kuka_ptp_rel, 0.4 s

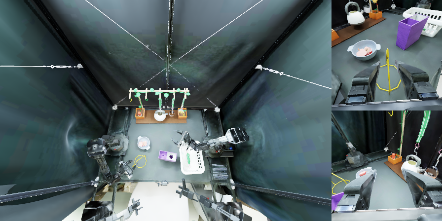R joints 12 -11 51 59 -53 -40, 55 -57 254, 50 86 -8, 87 -50 -1, 60. L joints -78 10 40 54 92 -146, -160 255 134, 63 -70 -34, -75 -67 0, 34. Camera -217 19 1254, 44 -1 -90, 2 -100 2

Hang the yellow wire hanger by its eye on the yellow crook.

R: PTP_REL {A1 0.14, A2 0.08, A3 0.01, A4 0.10, A5 -0.23, A6 0.07}
R: GRIP(60.2)
L: PTP_REL {A1 1.80, A2 -0.03, A3 1.15, A4 1.39, A5 -1.56, A6 -0.27}
L: GRIP(33.6)
